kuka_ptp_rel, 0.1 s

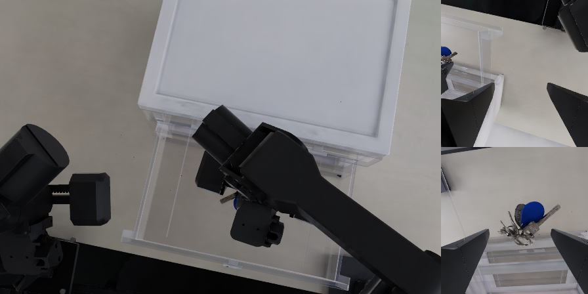R joints 55 90 67 -68 0 -115, 153 -68 112, 0 -2 -100, 17 98 -2, 86. L joints -42 46 58 -85 -2 130, 104 202 210, 23 -16 -96, -12 97 -19, 75. Camera 68 -18 869, 19 3 -98, 14 -99 0

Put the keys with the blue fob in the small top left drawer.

R: PTP_REL {A1 0.02, A2 0.11, A3 -0.26, A4 0.35, A5 0.00, A6 0.02}
L: GRIP(74.3)
